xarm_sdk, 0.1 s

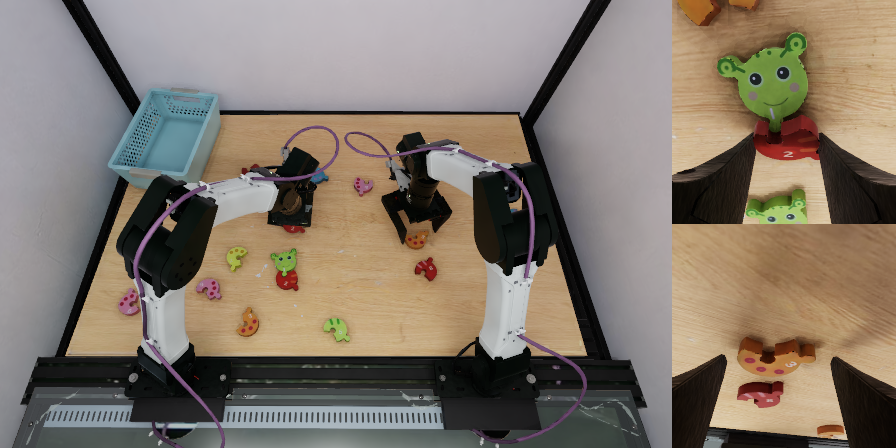R 340 -205 22, 1 0 -100, 35 -94 0, 85. L 368 102 24, 44 -1 -90, -7 -100 -2, 49. Camera -119 -3 849, 50 0 -86, 0 -100 0
right.set_servo_cartesian([339.7, -204.6, 22.1, 179.9, -0.9, 20.6])
right.set_gripper_position(813)
left.set_servo_cartesian([367.5, 102.1, 23.9, -178.6, -26.4, -4.9])
left.set_gripper_position(471)

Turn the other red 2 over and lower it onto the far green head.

right.set_servo_cartesian([334.5, -204.7, 14.9, 180.1, -0.4, 20.1])
right.set_gripper_position(817)
left.set_servo_cartesian([369.1, 103.2, 23.9, -178.6, -26.4, -4.4])
left.set_gripper_position(344)
